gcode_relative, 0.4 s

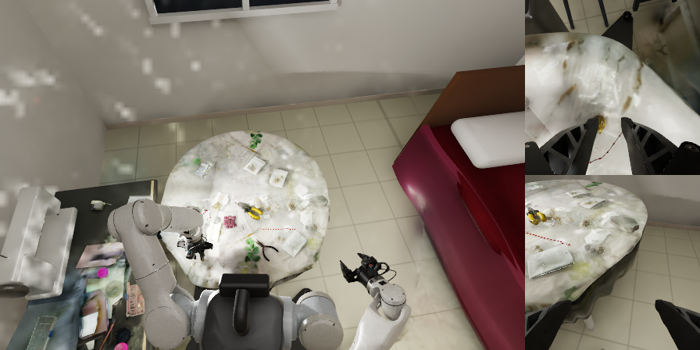R 252 -405 124, 74 32 -59, 39 -92 0, 82. L 279 234 39, -27 3 -96, 6 100 1, 23. Camera -83 -41 1305, 53 0 -85, 2 -100 1

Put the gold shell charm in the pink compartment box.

T2 G91 G1 X3.3 Y-5.3 Z-0.2 A-0.6 B-0.6 C1.0 S23.1
